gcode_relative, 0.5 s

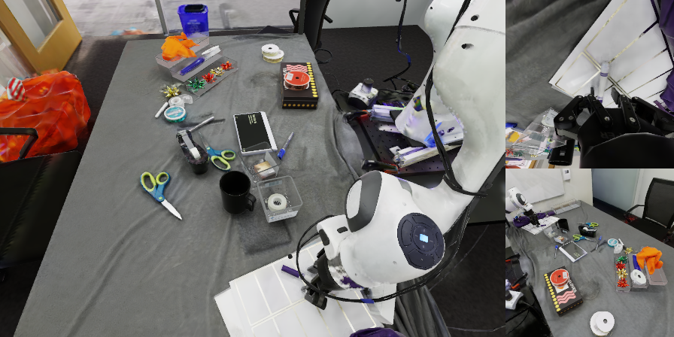R 455 435 22, 23 -14 -96, 50 87 -1, 46. Camera 607 599 679, -6 -61 -79, -100 10 0

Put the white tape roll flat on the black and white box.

G91 G1 X-1.2 Y-27.8 Z66.6 A2.6 B1.0 C-0.9 S45.6
